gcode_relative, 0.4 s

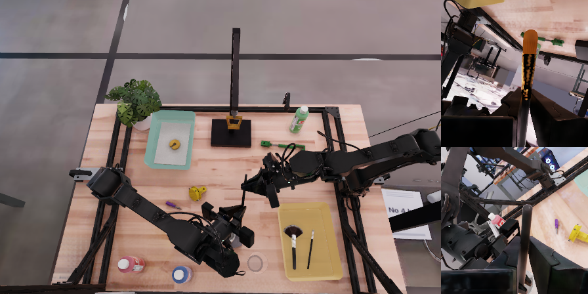R -71 -48 278, -15 95 -28, 78 -6 -62, 6. L -119 -42 217, 68 -65 -35, 54 76 -36, 7. Camera -296 12 1025, 43 2 -90, 1 -100 -1

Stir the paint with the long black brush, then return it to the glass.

T1 G91 G1 X0.3 Y0.2 Z-1.1 A0.0 B0.0 C0.0 S0.0
T2 G91 G1 X0.9 Y0.0 Z-0.1 A0.0 B0.0 C0.0 S40.4
